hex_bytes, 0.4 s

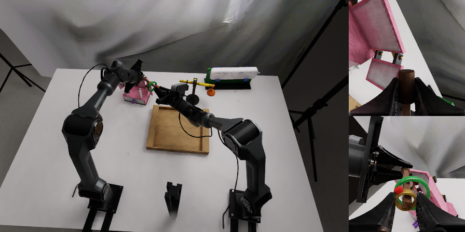R -70 716 563, -73 6 68, 60 51 61, 23. L -162 721 646, 29 71 64, 47 -69 56, 17. Camera 930, 0 86 51, 100 0 0

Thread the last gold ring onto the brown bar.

801805812800800800FFF800800800800800800FFF
